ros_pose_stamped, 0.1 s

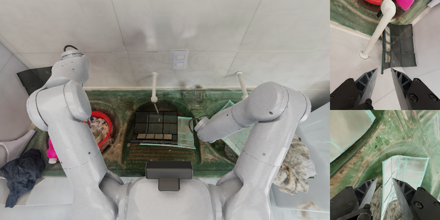R 364 -244 28, 38 -32 -86, 60 -63 50, 34. L 574 545 283, 41 66 -63, -62 70 34, 31. Camera 4 2 889, 49 3 -87, 1 -100 -2
right_pose: {position: {x: 0.3641, y: -0.2443, z: 0.0278}, orientation: {x: 0.894, y: 0.365, z: 0.120, w: 0.230}}
right_gripper: {position: 0.0338}
left_pose: {position: {x: 0.5742, y: 0.5452, z: 0.2827}, orientation: {x: -0.253, y: 0.866, z: 0.289, w: 0.319}}
left_gripper: {position: 0.0307}

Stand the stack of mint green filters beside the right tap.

right_pose: {position: {x: 0.3653, y: -0.2448, z: 0.0222}, orientation: {x: 0.894, y: 0.366, z: 0.117, w: 0.231}}
right_gripper: {position: 0.0334}
left_pose: {position: {x: 0.5741, y: 0.5452, z: 0.2828}, orientation: {x: -0.253, y: 0.867, z: 0.289, w: 0.319}}
left_gripper: {position: 0.0317}
